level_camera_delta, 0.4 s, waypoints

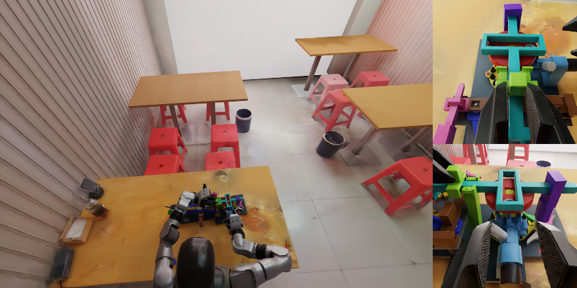R 47 975 381, -14 27 95, 99 -1 14, 38. L -36 963 447, 86 49 12, 15 -1 -99, 13. Camera 1085, -2 74 67, 100 3 0

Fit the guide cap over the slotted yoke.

R499500499500500499499 L504500501501500502487
